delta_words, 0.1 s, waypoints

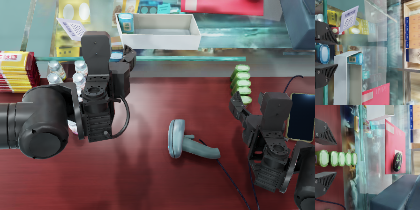R 258 753 322, 4 58 81, 100 0 -5, 55. L -84 654 396, -1 59 81, 100 1 1, 39. Camera 868, 2 93 37, 100 -2 0

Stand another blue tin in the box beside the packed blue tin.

R right 0 tipaway 0 open 1 L right 17 up 31 away 31 tipaway 1 close 11
